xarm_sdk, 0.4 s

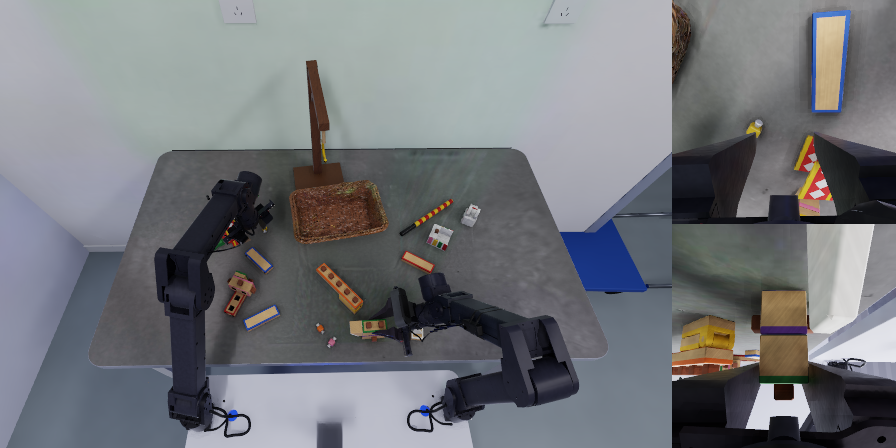R 188 -121 56, -3 86 -51, -100 -4 -1, 31. L 470 210 77, 19 0 -98, -65 75 -13, 45. Camera -92 -8 955, 56 -2 -83, -3 -100 1
right.set_servo_cartesian([187.7, -121.1, 56.5, -179.4, 59.6, -87.3])
right.set_gripper_position(303)
left.set_servo_cartesian([470.4, 210.0, 77.0, -172.6, 8.4, -137.7])
left.set_gripper_position(436)

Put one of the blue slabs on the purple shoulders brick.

right.set_servo_cartesian([187.7, -121.0, 56.5, -179.4, 59.6, -87.3])
right.set_gripper_position(4)
left.set_servo_cartesian([450.9, 220.5, 67.2, -176.8, 3.9, -136.1])
left.set_gripper_position(446)
